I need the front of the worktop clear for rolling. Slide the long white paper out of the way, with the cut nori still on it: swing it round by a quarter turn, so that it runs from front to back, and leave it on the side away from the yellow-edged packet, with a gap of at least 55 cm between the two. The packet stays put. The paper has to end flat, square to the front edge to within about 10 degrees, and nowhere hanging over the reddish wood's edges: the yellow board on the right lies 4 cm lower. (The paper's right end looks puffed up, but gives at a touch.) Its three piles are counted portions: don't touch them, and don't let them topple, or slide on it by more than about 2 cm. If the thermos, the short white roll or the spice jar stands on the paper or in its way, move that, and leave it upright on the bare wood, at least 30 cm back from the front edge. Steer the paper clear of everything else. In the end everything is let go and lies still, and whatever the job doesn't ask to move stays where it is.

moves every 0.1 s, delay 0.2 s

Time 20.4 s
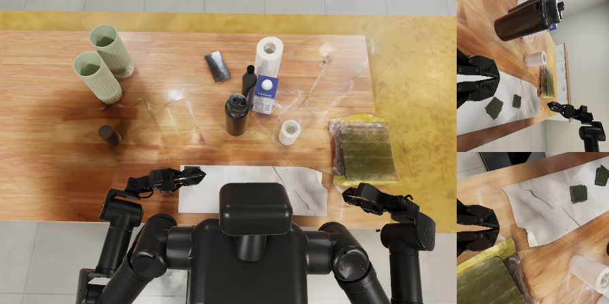C573 R606789292461587531543488589000e608721190 L473773305589536526524509403000e408736204

R492509496502503518500 L478536443491492508500
R493506499503503516500 L479532446491492508500
R493504501503504515500 L479529449492492507500
R494508501503503512500 L482526459493493506500
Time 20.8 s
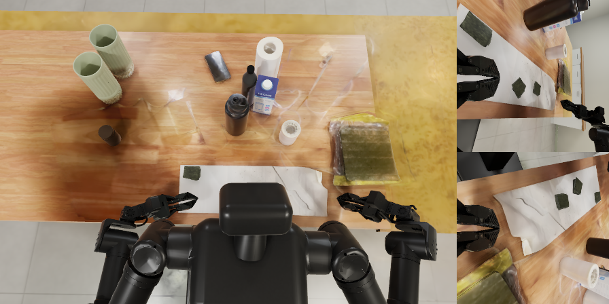C573 R602793289441573535548496588000e605725190 L465786285583547531532505406000e416724187

R496513502502502508500 L486526466494495504500
R498514501501501504500 L492522481497498502500e494489498
R499512501 L496521490497499501500e488495504
R499507501 L500513493
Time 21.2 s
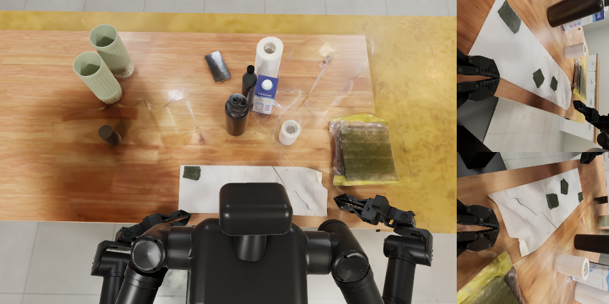C573 R600797289433563540551499586000e604730192 L459795272576555534540502408000e422716179

R499503501 L501506496
L500503498
L500502498
L500502498
